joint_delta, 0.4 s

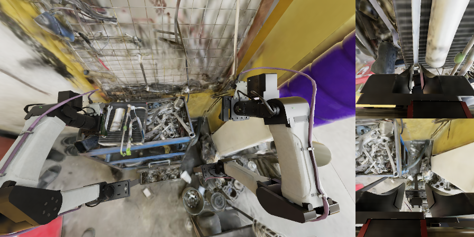R joints 0 69 88 -78 0 2, 231 -311 284, 51 -1 -86, -5 -100 -2, 59. L joints 2 90 76 -67 10 10, 277 296 148, 16 -17 -97, -16 -98 15, 21. Camera 50 -6 731, 40 -15 -90, -17 -98 8

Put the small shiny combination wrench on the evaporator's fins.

R500500500500500500501 L494530478530488485490
